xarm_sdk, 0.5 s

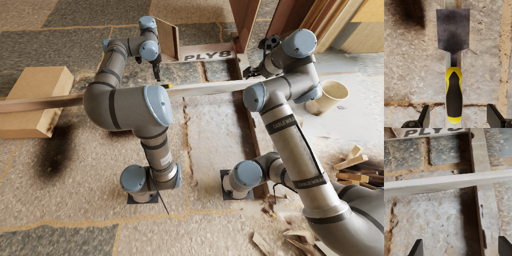R 374 -305 492, 49 1 -87, 1 -100 0, 88. L 584 169 311, 0 0 -100, 100 8 0, 69. Camera -198 2 1060, 49 -2 -87, -4 -100 0
right.set_servo_cartesian([374.2, -305.4, 491.8, -179.8, -29.2, 0.3])
right.set_gripper_position(849)
left.set_servo_cartesian([584.0, 168.7, 310.6, 179.9, -0.1, 94.7])
left.set_gripper_position(674)

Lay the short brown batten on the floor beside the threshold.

right.set_servo_cartesian([368.2, -330.4, 464.8, -181.5, -26.6, -1.2])
left.set_servo_cartesian([583.0, 168.7, 308.8, 180.0, 0.0, 94.8])
left.set_gripper_position(678)
